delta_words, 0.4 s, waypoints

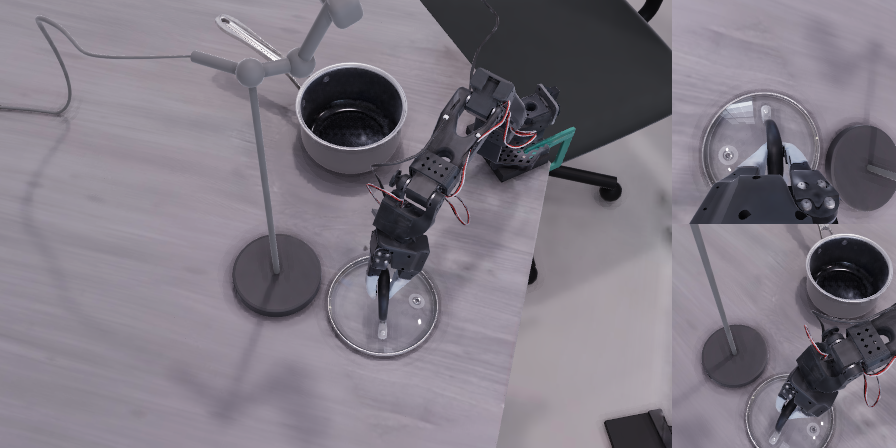R 51 934 463, -26 89 -37, -97 -24 9, 9. Camera 990, 0 86 51, 100 0 0

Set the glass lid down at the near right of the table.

R right 4 up 37 away 10 tipaway 2 tipright 1 close 9
